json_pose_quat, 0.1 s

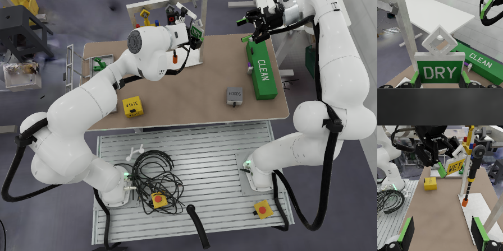R 473 -266 411, -6 94 -35, 100 7 0, 85. L 495 -84 385, 53 -64 -56, -77 -64 1, 62. Camera -182 3 1127, 34 -2 -94, -9 -100 -1
{"right": {"position": [0.473, -0.266, 0.411], "rotation": [0.416, -0.560, -0.601, -0.390], "gripper": 0.085}, "left": {"position": [0.495, -0.084, 0.385], "rotation": [0.203, 0.801, -0.371, 0.423], "gripper": 0.062}}

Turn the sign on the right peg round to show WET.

{"right": {"position": [0.473, -0.254, 0.411]}, "left": {"position": [0.486, -0.077, 0.384], "rotation": [0.249, 0.766, -0.423, 0.416], "gripper": 0.022}}
